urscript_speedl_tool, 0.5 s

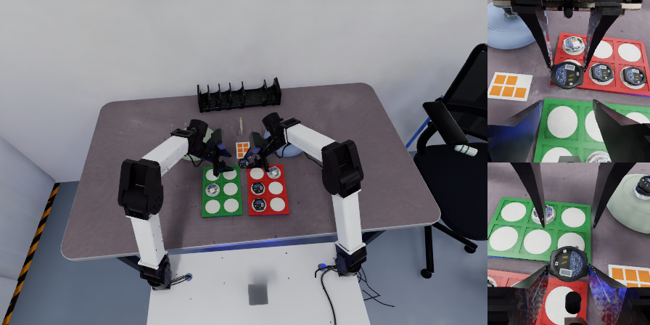R 3 830 555, -69 71 -11, -15 0 99, 46. L -64 817 544, 69 72 10, 16 -1 -99, 61. Camera 919, -1 83 55, 100 1 0

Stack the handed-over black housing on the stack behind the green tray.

speedl(in_tool([0.006, -0.001, 0.004, 0.00, 0.00, 0.00]), a=5) # right
rq_move(158) # right
speedl(in_tool([0.010, 0.000, 0.018, 0.00, 0.00, 0.00]), a=5) # left
rq_move(77) # left
